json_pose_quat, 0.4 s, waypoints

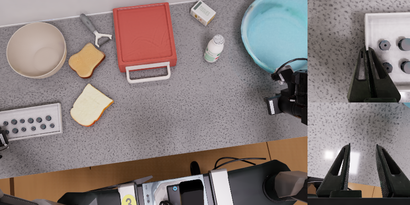R 262 -332 127, 42 6 -91, 15 -99 0, 33. L 303 531 60, 62 0 -79, 0 -100 1, 3. Camera 109 54 987, 22 -3 -98, -15 -99 0
{"right": {"position": [0.262, -0.332, 0.127], "rotation": [0.016, -0.974, -0.075, -0.215], "gripper": 0.033}, "left": {"position": [0.303, 0.531, 0.060], "rotation": [0.003, 0.945, 0.003, 0.327], "gripper": 0.003}}

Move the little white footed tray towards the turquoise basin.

{"right": {"rotation": [0.016, -0.973, -0.075, -0.216], "gripper": 0.032}, "left": {"position": [0.307, 0.533, 0.070], "rotation": [-0.002, 0.939, -0.004, 0.345], "gripper": 0.000}}
